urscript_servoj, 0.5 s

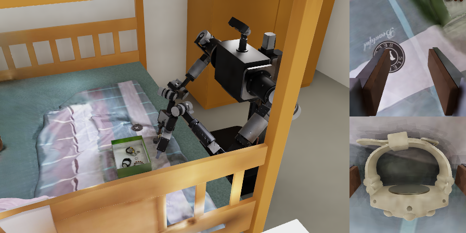R joints 137 -97 -129 -80 17 104 30, 477 -88 33, 30 7 -95, 22 -98 0, 74. L joints -137 -81 143 -99 -32 105 -29, 611 262 200, 32 -9 -94, -49 -87 -8, 30. Camera 959 1473 1308, -28 -78 -56, -94 34 0
servoj([2.3861, -1.6917, -2.2461, -1.3949, 0.2880, 1.8118, 0.5256]) # right
rq_move(1) # right
servoj([-2.3974, -1.4176, 2.4871, -1.7356, -0.5611, 1.8255, -0.5130]) # left
rq_move(152) # left

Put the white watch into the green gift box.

servoj([2.3798, -1.6878, -2.2514, -1.3822, 0.2901, 1.7905, 0.5168]) # right
rq_move(144) # right
rq_move(156) # left
